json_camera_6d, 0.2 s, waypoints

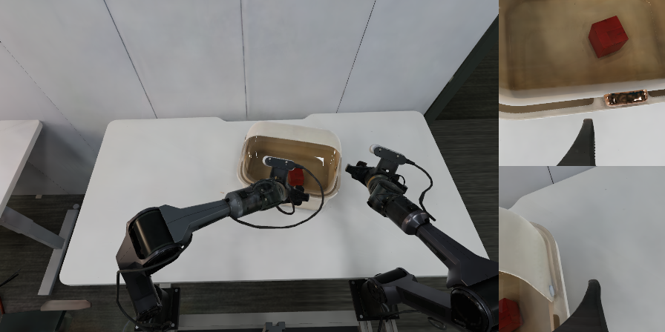R 367 15 848, 26 -25 93, 92 37 -15, 65. L 103 76 855, 28 5 96, 94 17 -28, 76. Camera 959, -2 -53 -85
{"right": {"position": [0.367, 0.015, 0.848], "rotation": [0.309, -0.893, -0.328, 0.915, 0.373, -0.152], "gripper": 0.065}, "left": {"position": [0.103, 0.076, 0.855], "rotation": [0.174, -0.985, 0.000, 0.945, 0.167, -0.282], "gripper": 0.076}}

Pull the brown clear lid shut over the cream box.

{"right": {"position": [0.366, 0.015, 0.848], "rotation": [0.309, -0.893, -0.328, 0.915, 0.373, -0.153], "gripper": 0.066}, "left": {"position": [0.109, 0.062, 0.836], "rotation": [0.168, -0.985, -0.046, 0.924, 0.174, -0.340], "gripper": 0.080}}
